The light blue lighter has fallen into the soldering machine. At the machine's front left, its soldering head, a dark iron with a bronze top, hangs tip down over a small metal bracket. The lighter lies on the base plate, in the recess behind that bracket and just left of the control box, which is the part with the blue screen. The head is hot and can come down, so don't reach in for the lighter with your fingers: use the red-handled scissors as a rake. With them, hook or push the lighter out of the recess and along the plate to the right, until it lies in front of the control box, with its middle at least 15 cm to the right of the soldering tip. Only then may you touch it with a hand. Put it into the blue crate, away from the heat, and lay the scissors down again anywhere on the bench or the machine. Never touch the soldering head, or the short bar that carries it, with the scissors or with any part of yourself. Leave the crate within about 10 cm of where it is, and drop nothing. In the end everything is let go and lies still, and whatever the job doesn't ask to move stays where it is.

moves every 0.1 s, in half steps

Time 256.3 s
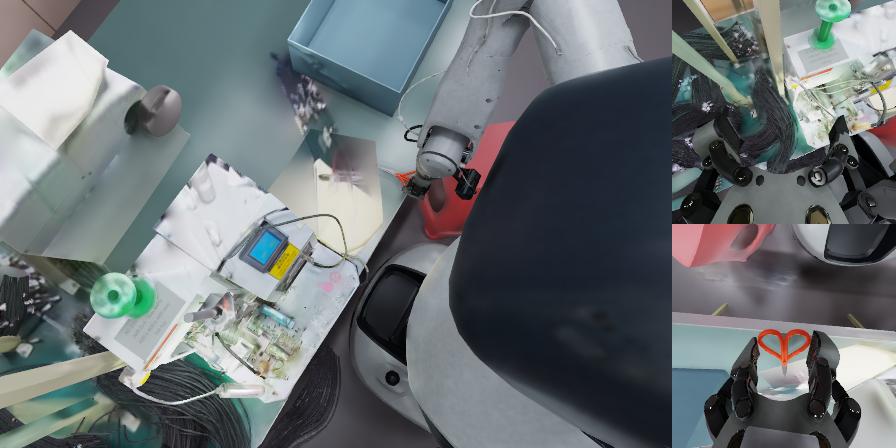C580 R554738318500600502458502409068e567608356 L425652188451557565580500560121e520660135

R505500497
hold
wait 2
R501512497
R503524494
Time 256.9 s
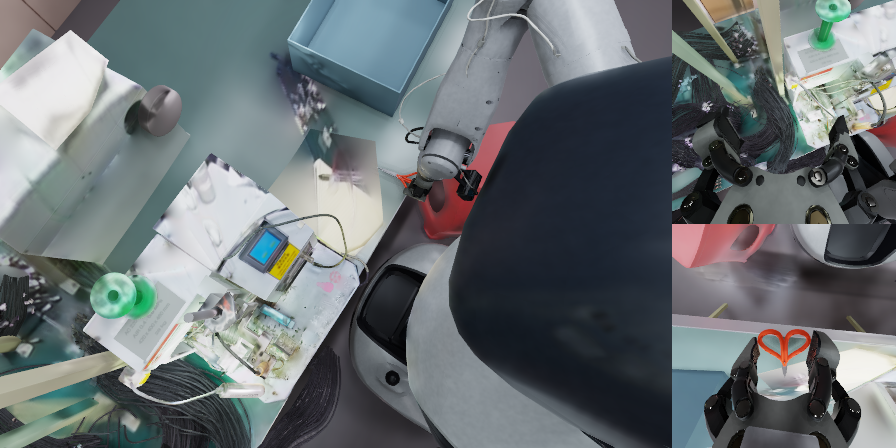C580 R555739318500600502458502409068e567609356 L425652188451557565580500560121e520660135

R503528496
R503526496
R499516498498500501514
R499506498498500501509
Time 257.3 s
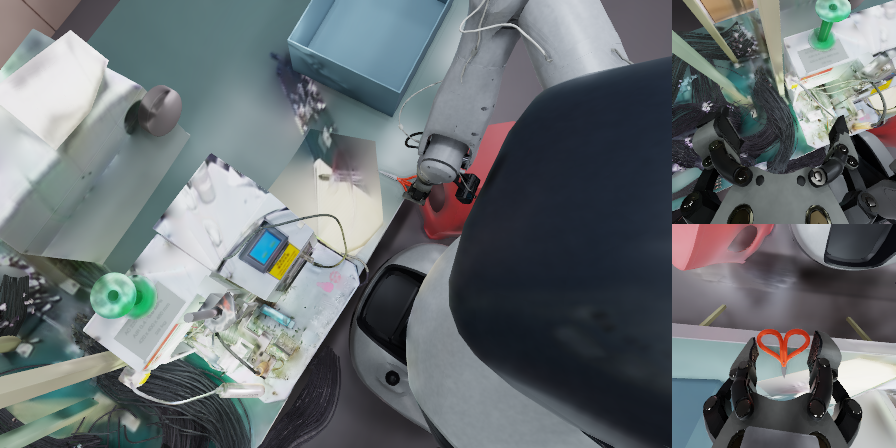C580 R555743317500600501459501409074e565613356 L425652188451557565580500560121e520660135

R498502501500500500505
hold
hold
hold
R498500501500500500511
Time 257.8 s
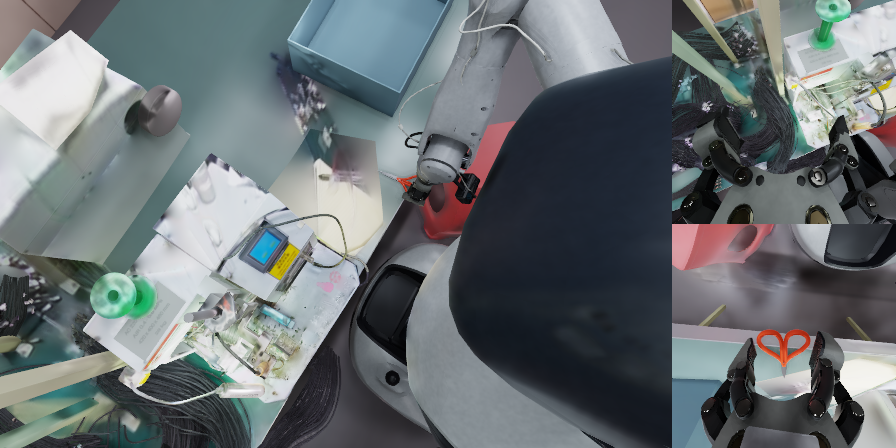C580 R555744317500600501459501409079e565613356 L425652188451557565580500560121e520660135

R498500501500500500511
R498500501500500500508
hold
hold
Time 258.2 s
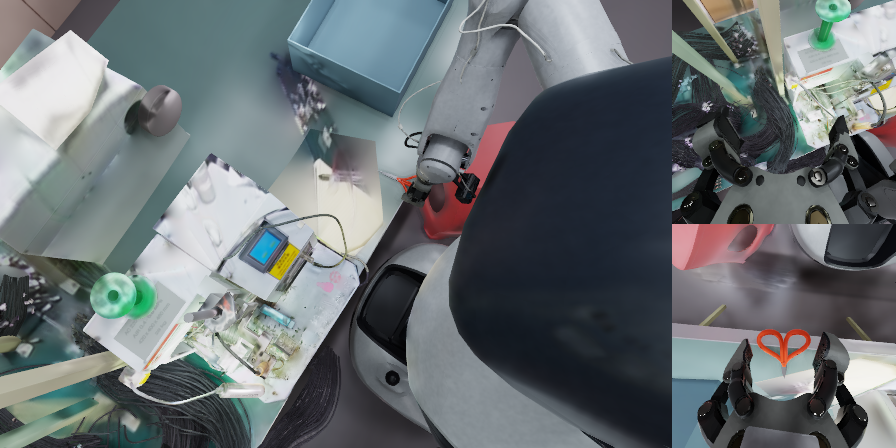C580 R555744317500600501459501409088e567613356 L425652188451557565580500560121e520660135

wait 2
R511482494495512512496
R521466489492522523500
R535466486490526524493
R531474486488528524493
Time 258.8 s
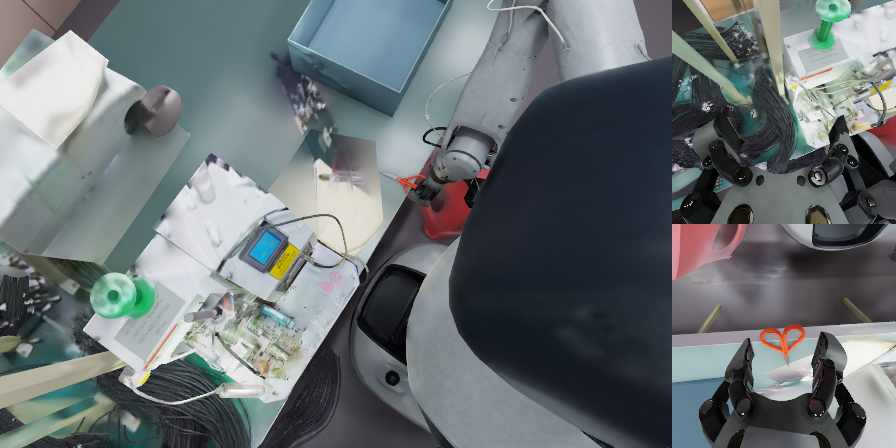C580 R558738315484599497448489416082e580611360 L425652188451557565580500560121e520660135

R528482489488528524493
R527488490491528525493
R523494492491528525493
R520498491491526525493
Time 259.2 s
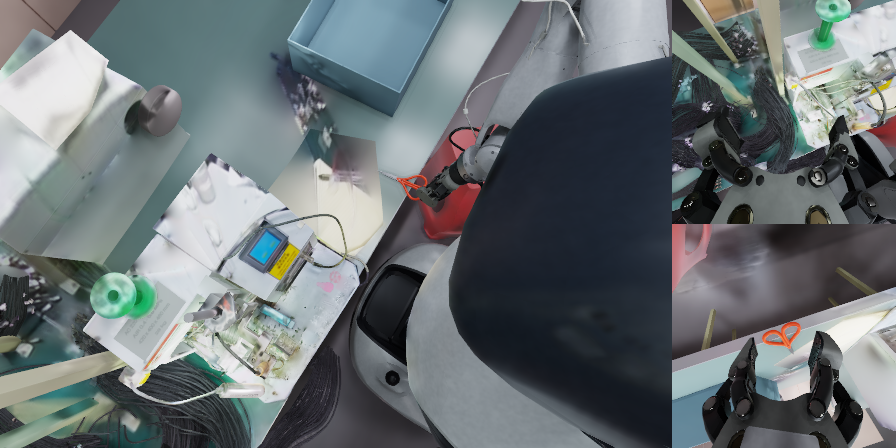C580 R561735313463593495437471428073e596613361 L425652188451557565580500560121e520660135

R519502497493526524493
R519506497494528523493
R517506498494528523493
R516506496493528524493
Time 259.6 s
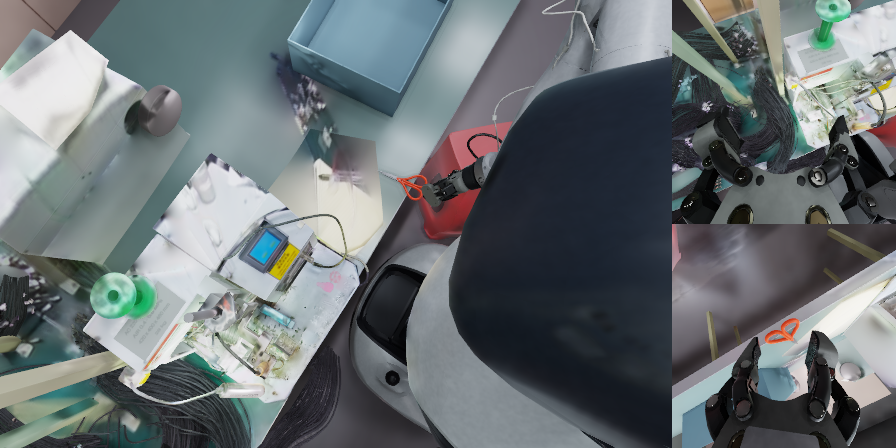C580 R563735313445583499432454442063e608620359 L425652188451557565580500560121e520660135

R517506498493528526493
R520508496494528523493
R523510492493524522493
R518510486492522523493
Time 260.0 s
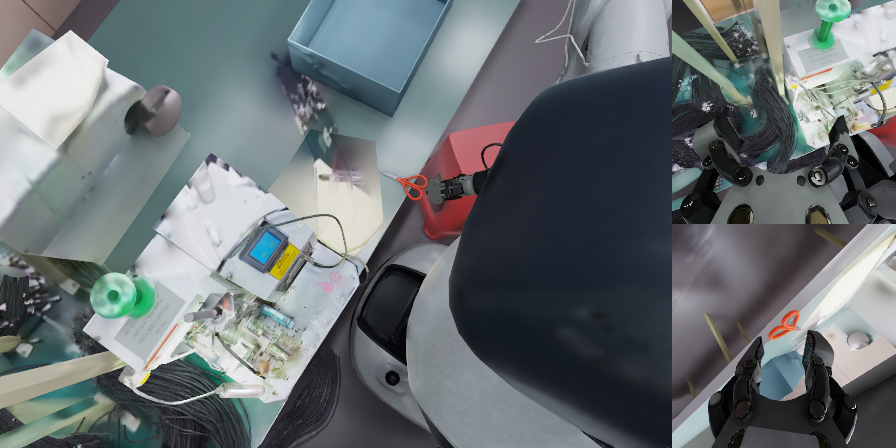C580 R564735314430570509433438458054e609630356 L425652188451557565580500560121e520660135

R516512487490522524493
R513510486490520524493
R508512489488520524493
R504512491486520525493
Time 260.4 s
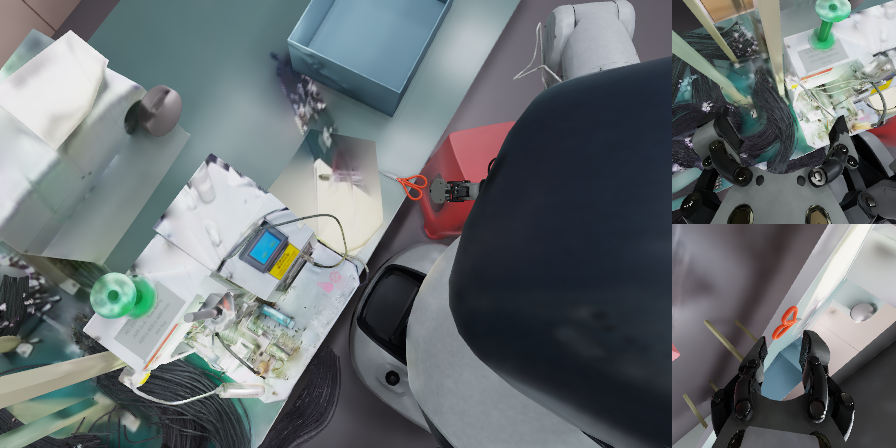C580 R565737314419556517441423475045e605643353 L425652188451557565580500560121e520660135

R501512493486518525493e523550470
R501512493485518526495e534544466
R504512503486522525500
R502514499485520524500
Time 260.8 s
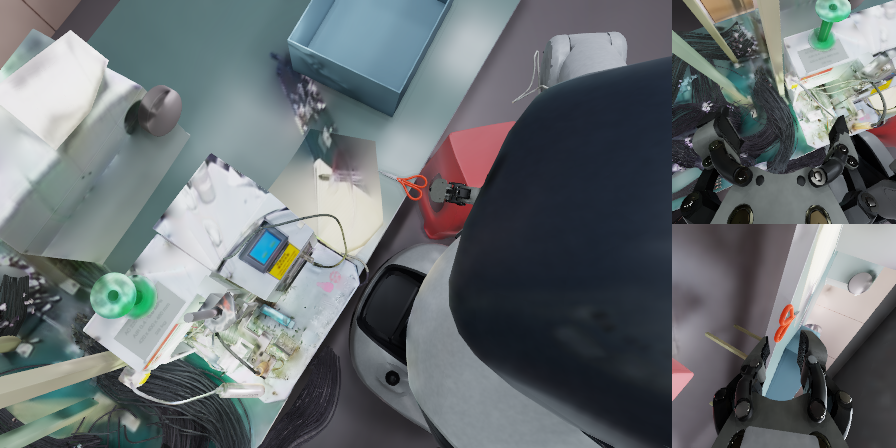C580 R564738314412541524456411491039e610653346 L425652188451557565580500560121e520660135

R498512496485520526500
R504512503485522526500e565532447
R506514503484522525500
R505514502485520524500
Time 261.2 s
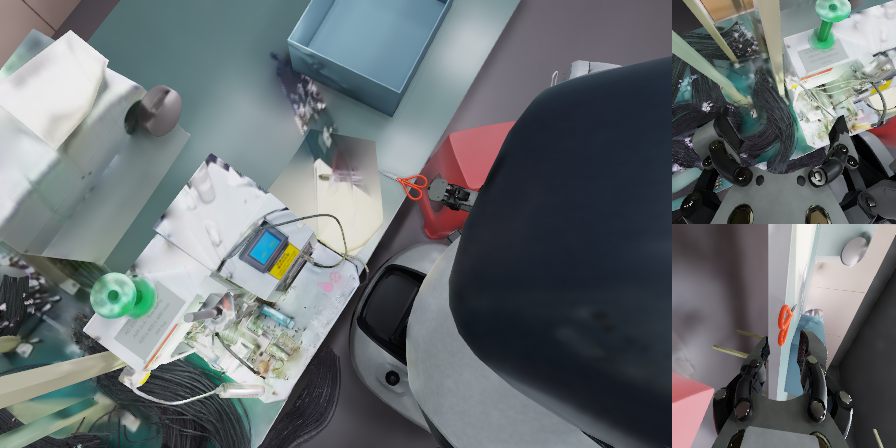C580 R563741315410528533474404508039e620659337 L425652188451557565580500560121e520660135

R504508498492512515500e577506441
R504502495500504509500e569496455
R520502508e541492476
R524504510e502494504
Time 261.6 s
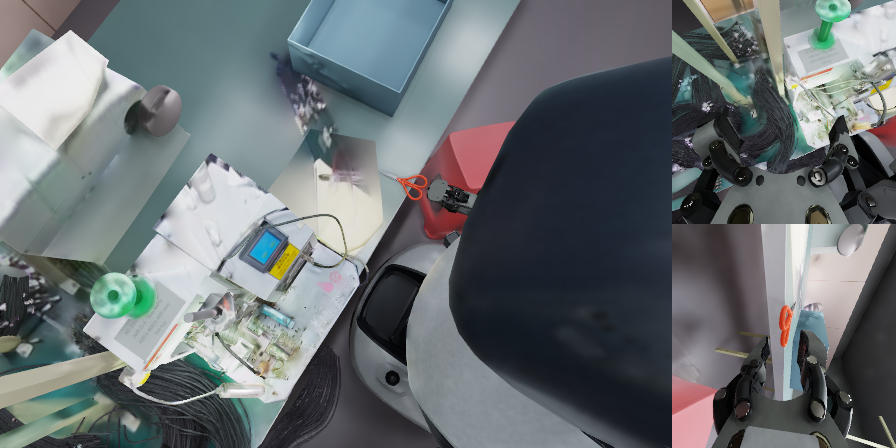C580 R563741314410524536479403511039e631660328 L425652188451557565580500560121e520660135

R506500499e480500517
Re476502519
Re476502519
R488502504500500500492e509500491
R476504510500500500492e507500492
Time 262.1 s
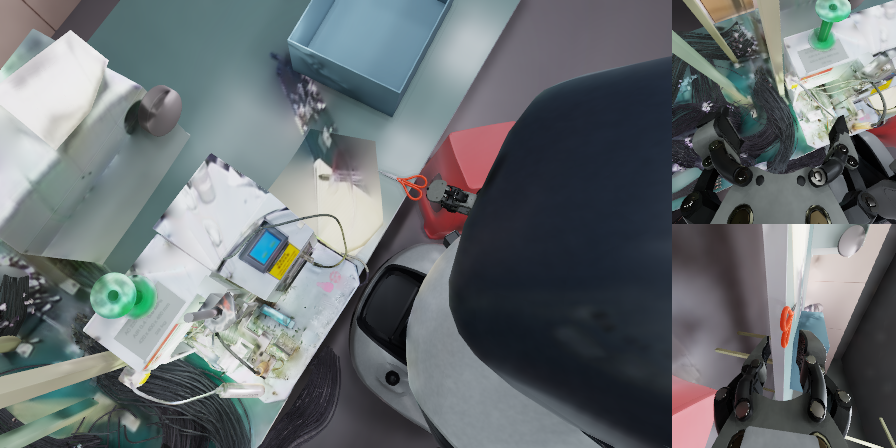C580 R561742315410524536479403511035e631659328 L425652188451557565580500560121e520660135

R482502512500502500495
R483500507500500500495
R481502508501500502495
R481502508
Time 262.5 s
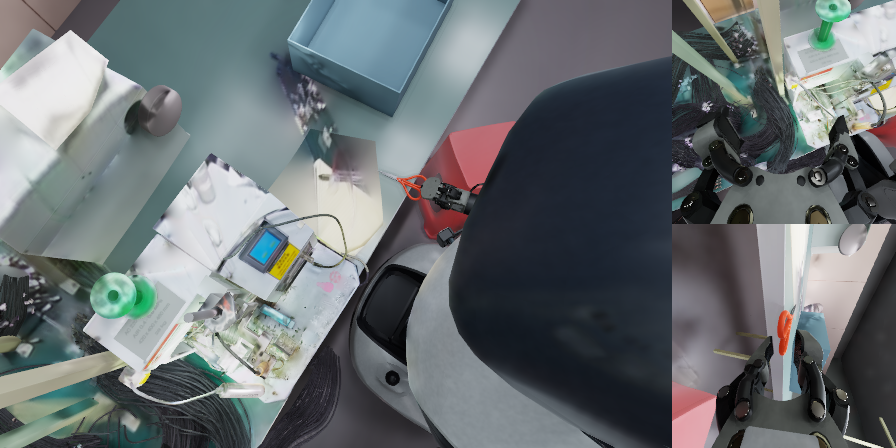C580 R558742317410523536479403510028e631660327 L425652188451557565580500560121e520660135

R487502505
R488502504e508498494
R487502505e510498493
R489502508
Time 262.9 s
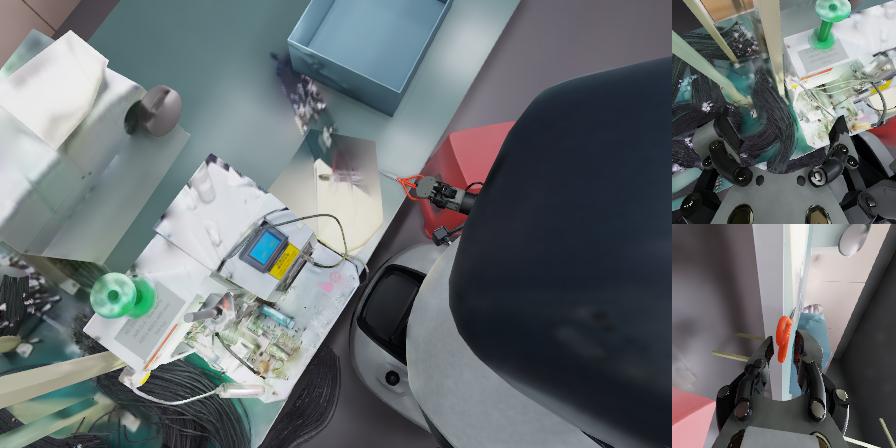C580 R555742318410523536479403510028e631660326 L425652188451557565580500560121e520660135

R494502506
R496500502500500500473
R498500501500500500473
R498500501500500500485
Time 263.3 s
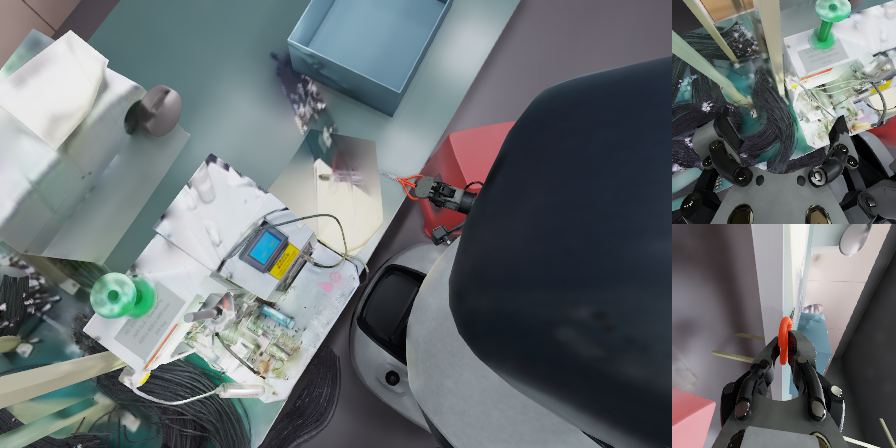C580 R555742318410523536479403510010e631660327 L425652188451557565580500560121e520660135

R498500501500500500491
R500500500500500500491
R500500500499500498491
hold
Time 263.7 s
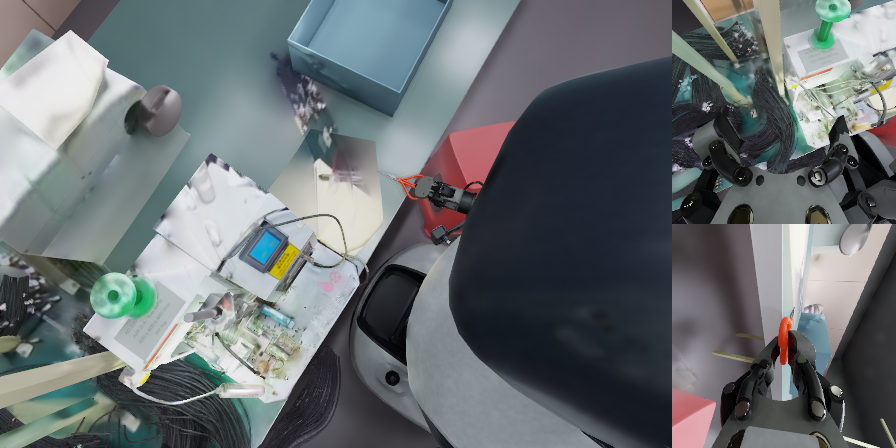C580 R554742318410523536479403511010e631660327 L425652188451557565580500560121e520660135

hold
hold
hold
R498476496499496498491
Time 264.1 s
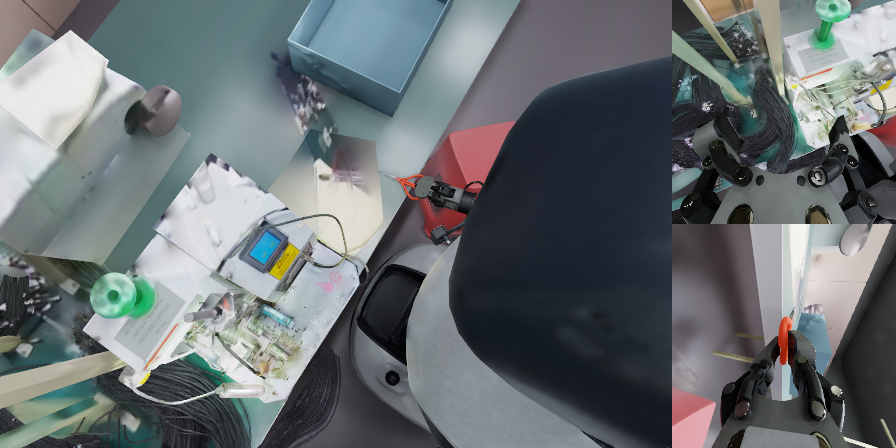C580 R554742318410524536478403511010e631659328 L425652188451557565580500560121e520660135

R495450491501490497491
R494446485498482496492
R494458480497476495493
R491470478499470494493
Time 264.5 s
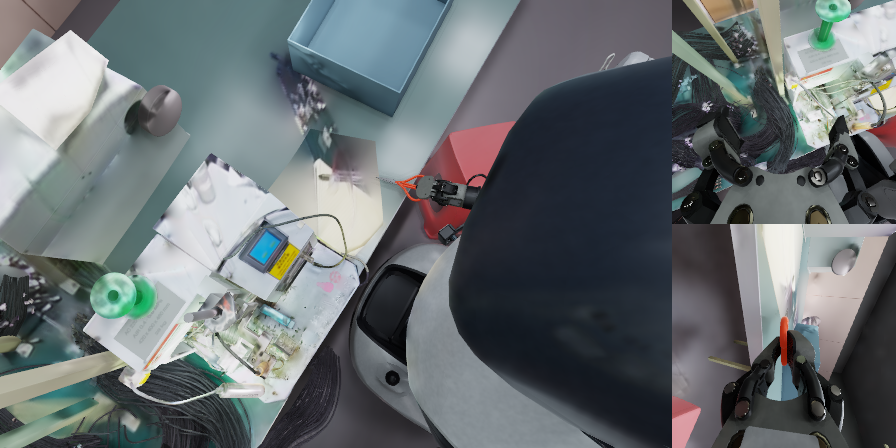C580 R553733314407528522473404508008e632650335 L425652188451557565580500560121e520660135

R486476478500466491493
R486480478500464491493
R486480478498464492493e497454529
R486482478498464492493e498456526
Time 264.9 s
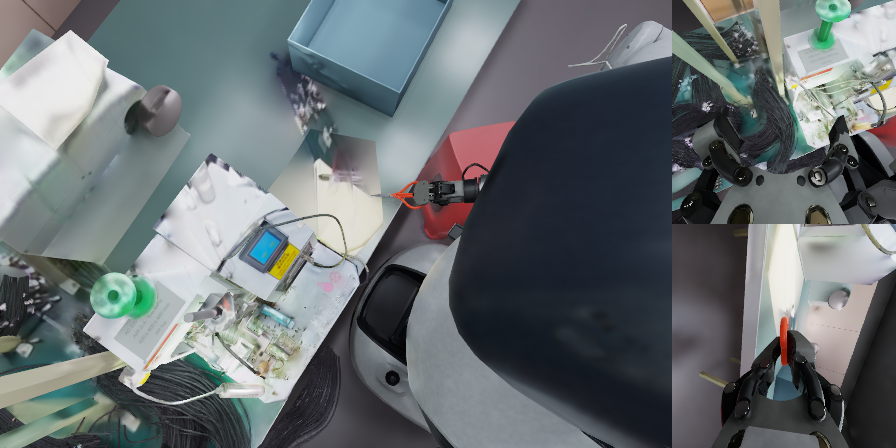C580 R550730308406535496465406501008e631642342 L425652188451557565580500560121e520660135

R486480478500464491493
R486480478501464493493
R483478477502464495493
R481480472502464495493
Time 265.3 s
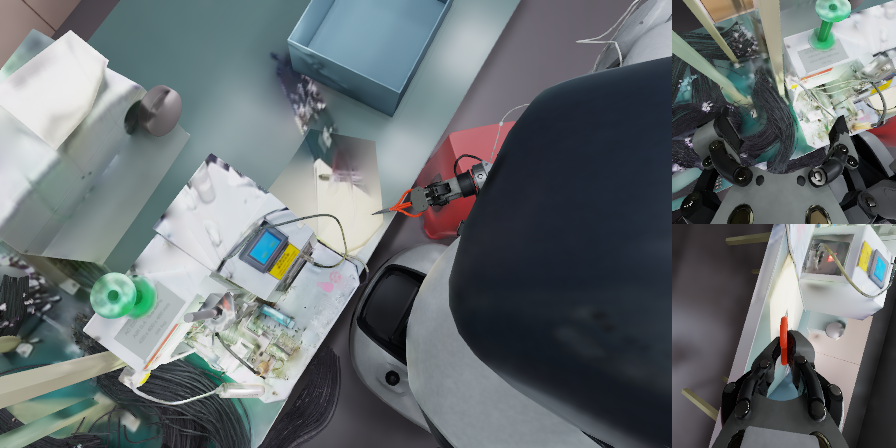C580 R548728302414542471459409491008e629634347 L425652188451557565580500560121e520660135

R479478468503464496493
R478476462504464498493
R478476458505464497493
R476474454506464499493
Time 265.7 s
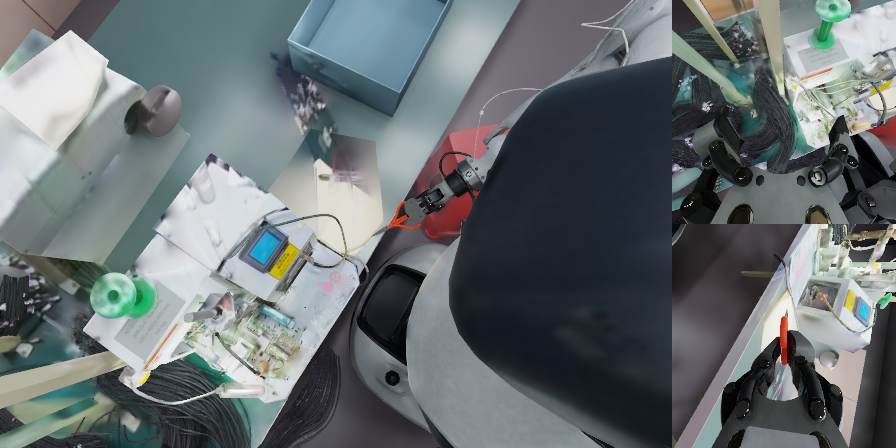C580 R545725294426546451459412478008e627632349 L425652188451557565580500560121e520660135

R473472453504464500493
R468474449504466500493
R463476447505468502493
R454478443503478501493
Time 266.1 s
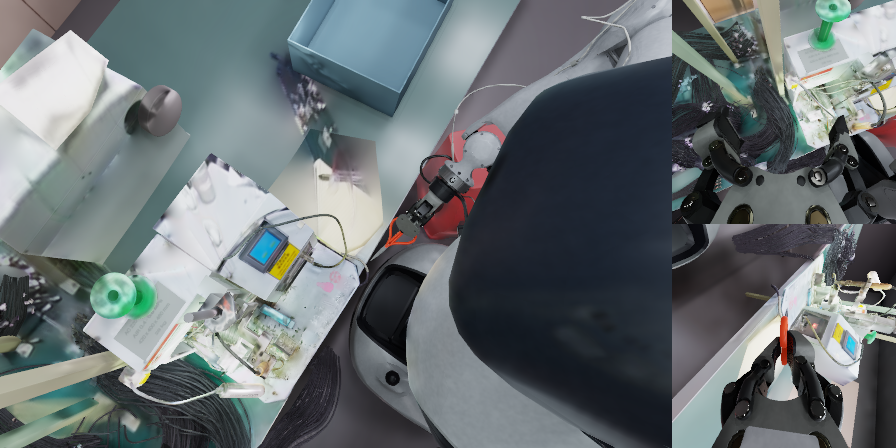C580 R541722285440550438463414466008e626633349 L425652188451557565580500560121e520660135

R446480445504488500494
R455482454502492504494
R453484455501496502494
R447492451
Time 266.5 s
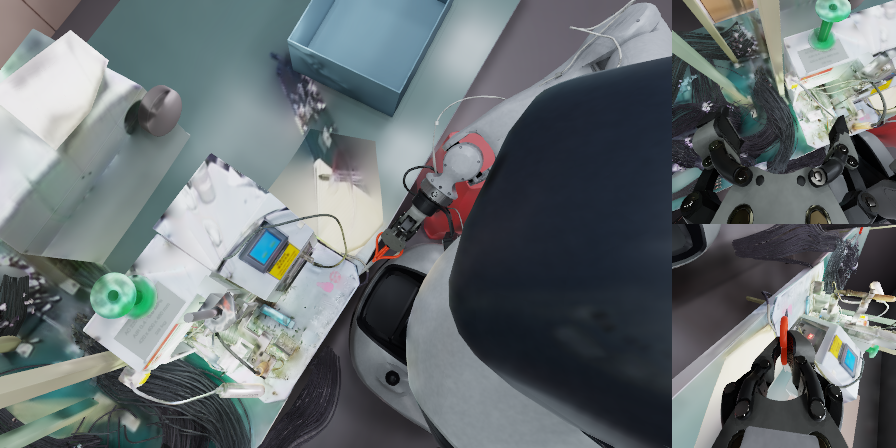C580 R532721275445554436462416461008e622643347 L425652188451557565580500560121e520660135

R440484443501498502494
R441486445503500501494
R439486444503502501494
R438486442503502501494
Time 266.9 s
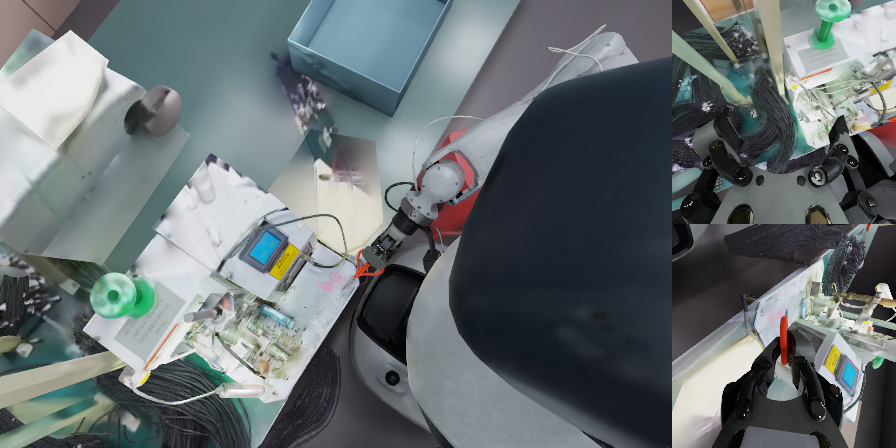C580 R520720265446558439460418458008e616654343 L425652188451557565580500560121e520660135

R459486461
R458490463
R450498461502502499494
R439492449502504499494
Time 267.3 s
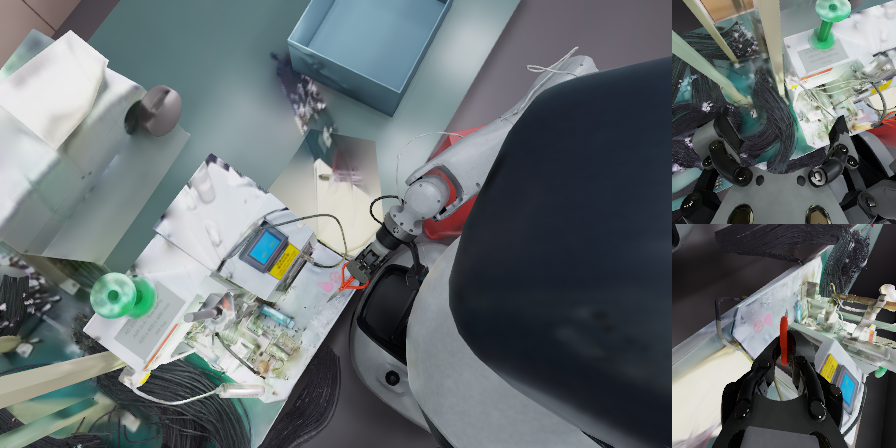C580 R511720257446560440458420457008e609663338 L425652188451557565580500560121e520660135

R459490465
R456494469e455522488
R445502468503504501494e441526482
R436496461
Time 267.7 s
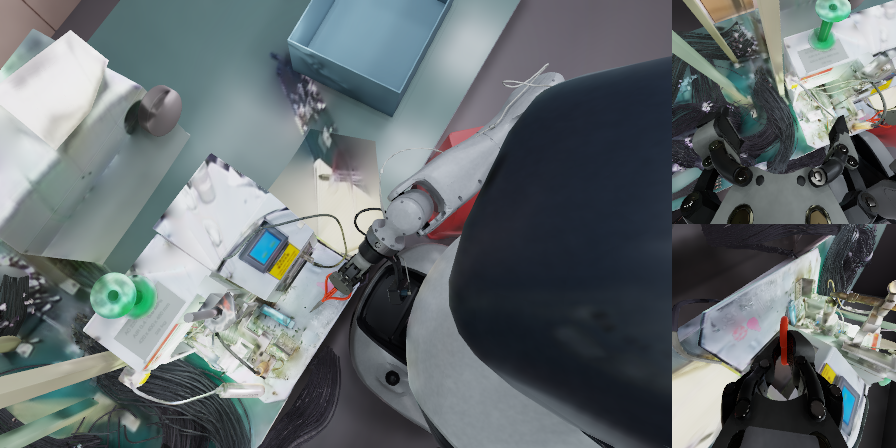C580 R502720251445560442457420457008e599669334 L425652188451557565580500560121e520660135

R456494469499502503494
R464496479
R466500479500504500494
R465498480
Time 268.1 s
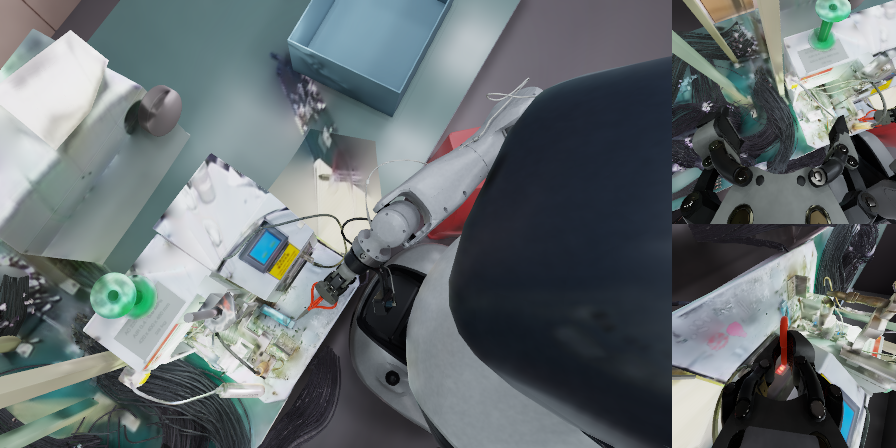C580 R495720246444560444456420458008e593673330 L425652188451557565580500560121e520660135

R471496484e469504494
R476498490498502501494e472500499
R482498491
R484498491
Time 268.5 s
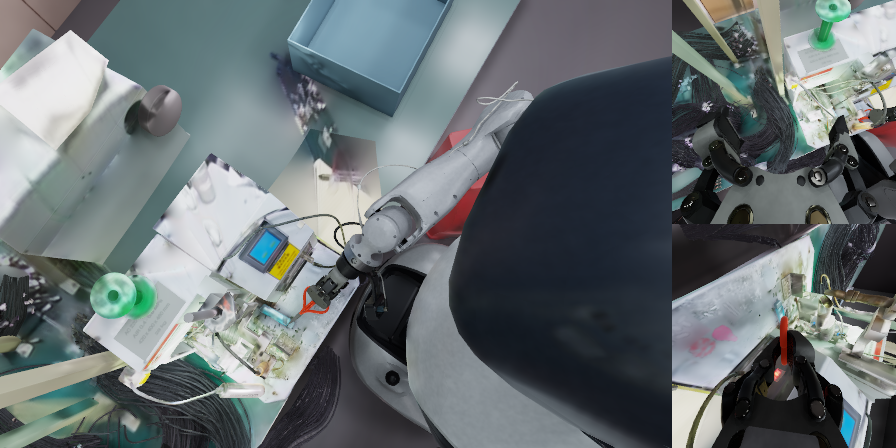C580 R490720244443560444456420459008e588674328 L425652188451557565580500560121e520660135

R485498492501502502494
R485498492
R486498491
R490498494
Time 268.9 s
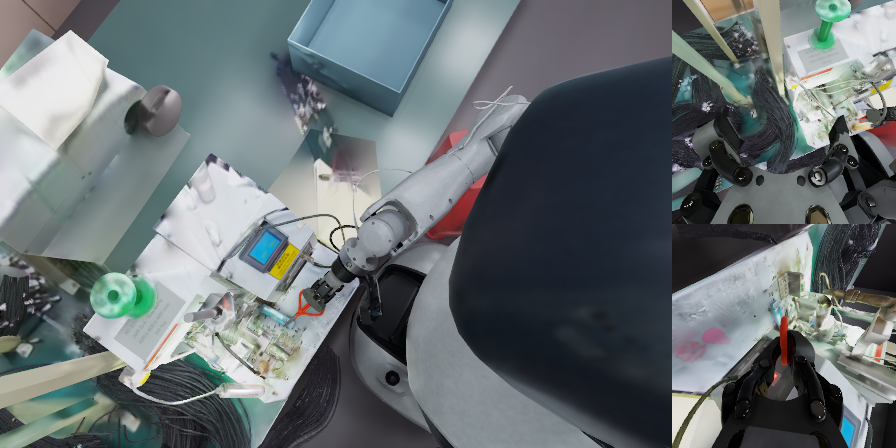C580 R488720243443560444456420459008e586675326 L425652188451557565580500560121e520660135

R495498498
hold
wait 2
R488502490506502494494
R477504483513502486494
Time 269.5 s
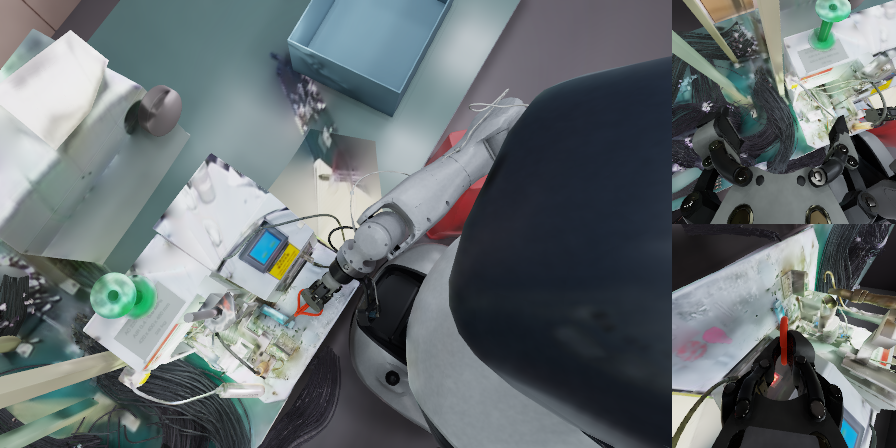C580 R487722242445565448452424456008e584675325 L425652188451557565580500560121e520660135

R475498475511500487494
R476500481507500492494
R487510489
R495516496e484494504
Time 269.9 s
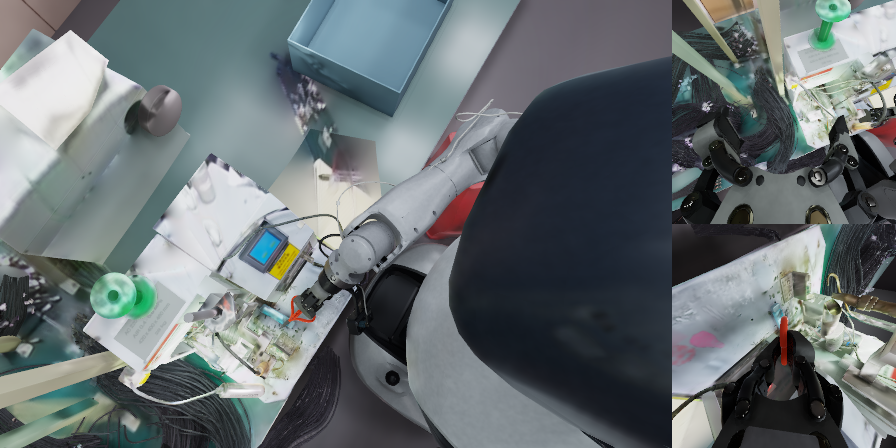C580 R483723239448570450448429453008e577676321 L425652188451557565580500560121e520660135

R507512510e496490518
R512506523
R514502527
R518500525
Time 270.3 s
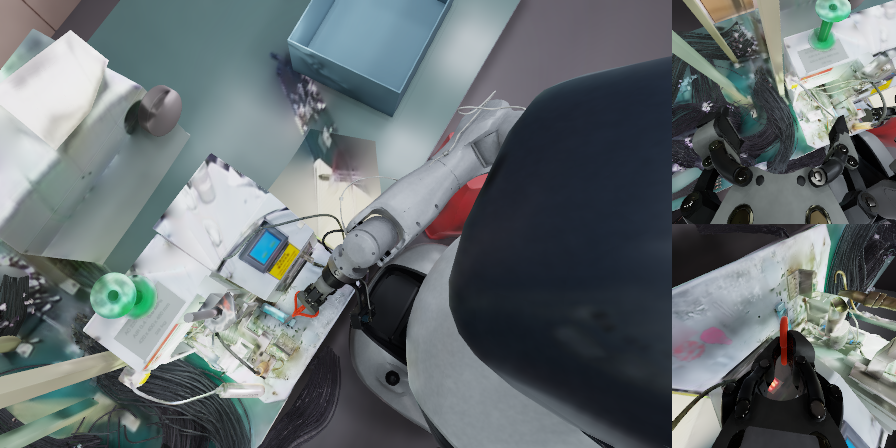C580 R485724242448570451448429453008e578675325 L425652188451557565580500560121e520660135

R516502526
R512502523
R510502519
R507502512e499490516
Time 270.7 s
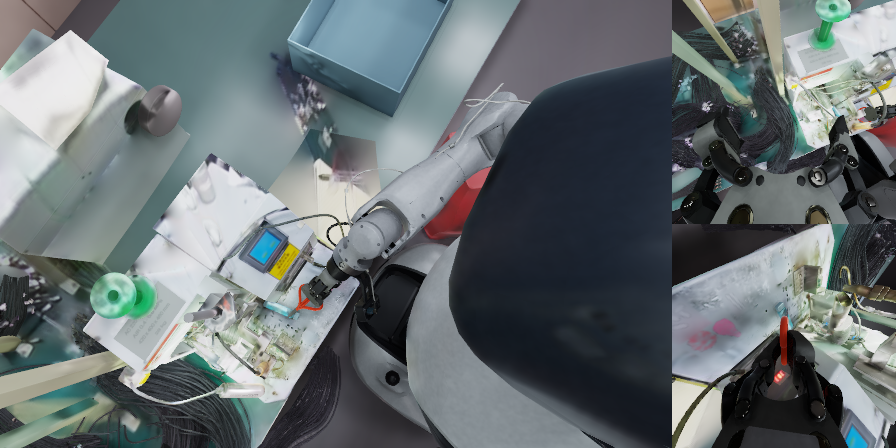C580 R488724246448570450448428453008e581673328 L425652188451557565580500560121e520660135

R506502511e497488515
R507502514
R507502517
R508504519
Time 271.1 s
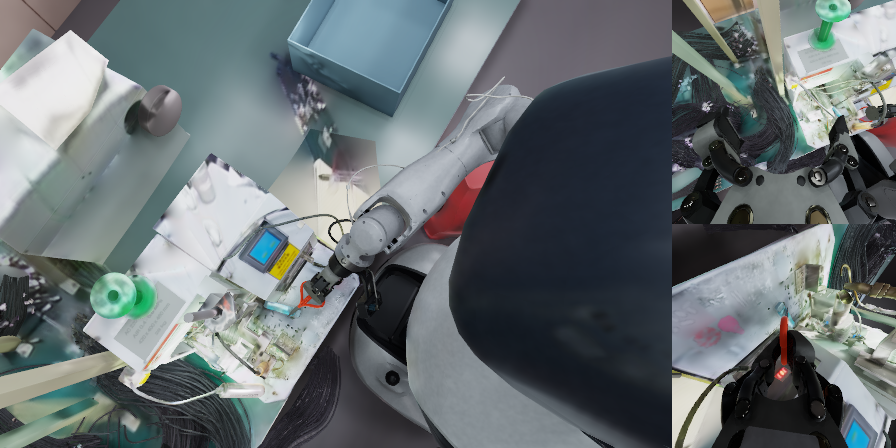C580 R489724248448570450448428453008e581672330 L425652188451557565580500560121e520660135

R505504513
R503504510
R501504506
R501504506
R501504506
R501504506
R501504506
R500504504
R500504504
R500502504
R500502504
hold
